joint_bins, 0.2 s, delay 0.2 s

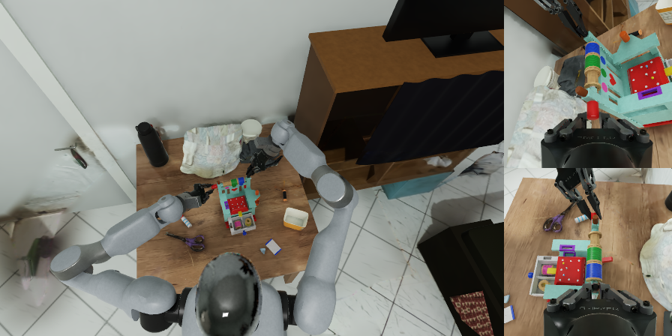R joints 42 75 -99 55 66 -1 -74, 576 -18 257, -16 48 -86, 95 31 -1, 13. L joints 19 -19 30 -122 -20 37 21, 526 141 220, 66 -43 -61, -74 -23 -63, 19. Camera -81 -37 1403, 52 0 -86, 3 -100 2

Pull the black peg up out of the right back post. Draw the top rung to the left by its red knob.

131 128 129 127 129 126 124 0 128 128 128 128 128 128 128 0
